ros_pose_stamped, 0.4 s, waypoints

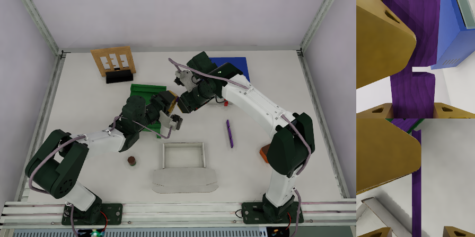R 328 -20 180, 18 42 -89, 66 -72 -21, 30. L 358 25 172, 66 -72 -21, -14 16 -98, 23. Camera -168 6 954, 50 0 -87, -1 -100 -1
right_pose: {position: {x: 0.3279, y: -0.0198, z: 0.1795}, orientation: {x: -0.914, y: -0.329, z: -0.161, w: 0.174}}
right_gripper: {position: 0.0301}
left_pose: {position: {x: 0.3578, y: 0.0246, z: 0.1718}, orientation: {x: -0.280, y: 0.725, z: -0.586, w: 0.228}}
left_gripper: {position: 0.0232}

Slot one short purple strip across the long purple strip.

right_pose: {position: {x: 0.3279, y: -0.0198, z: 0.1795}, orientation: {x: -0.915, y: -0.327, z: -0.161, w: 0.171}}
right_gripper: {position: 0.0121}
left_pose: {position: {x: 0.3583, y: 0.0248, z: 0.1722}, orientation: {x: -0.282, y: 0.728, z: -0.582, w: 0.226}}
left_gripper: {position: 0.0182}
